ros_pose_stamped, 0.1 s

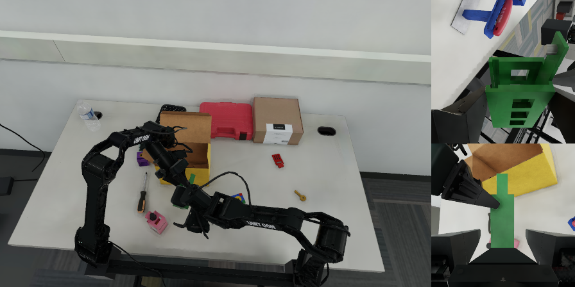R 193 55 277, 48 49 -73, -3 -82 -57, 62. L 251 98 245, -52 -63 -58, -24 -54 81, 52. Camera -138 -41 1136, 55 3 -84, 9 -100 2
right_pose: {position: {x: 0.1931, y: 0.0551, z: 0.2772}, orientation: {x: -0.926, y: 0.087, z: -0.230, w: 0.286}}
right_gripper: {position: 0.0625}
left_pose: {position: {x: 0.2507, y: 0.0983, z: 0.2446}, orientation: {x: 0.857, y: -0.232, z: -0.188, w: 0.421}}
left_gripper: {position: 0.0522}

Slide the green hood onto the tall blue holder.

right_pose: {position: {x: 0.1956, y: 0.0568, z: 0.2735}, orientation: {x: -0.927, y: 0.088, z: -0.230, w: 0.284}}
right_gripper: {position: 0.0626}
left_pose: {position: {x: 0.2507, y: 0.0985, z: 0.2445}, orientation: {x: 0.856, y: -0.232, z: -0.188, w: 0.421}}
left_gripper: {position: 0.0115}
